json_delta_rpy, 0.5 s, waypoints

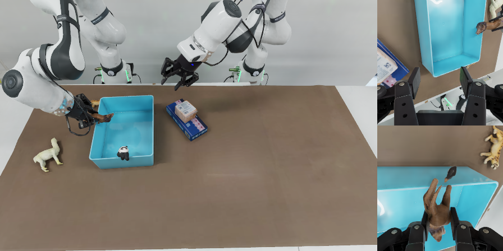R 477 -366 157, -37 25 -89, -92 -19 33, 30. L 418 -64 273, 3 -55 -83, 0 -83 55, 56. Camera 1044 -27 873, -59 4 -81, 3 100 3

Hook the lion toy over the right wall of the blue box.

{"right": {"position": {"x": 6.7, "y": 4.3, "z": -33.5}, "rotation": {"roll": -6.2, "pitch": -0.2, "yaw": 3.1}, "grip": 0.00}, "left": {"rotation": {"roll": -0.1, "pitch": 0.0, "yaw": 0.0}, "grip": 0.63}}
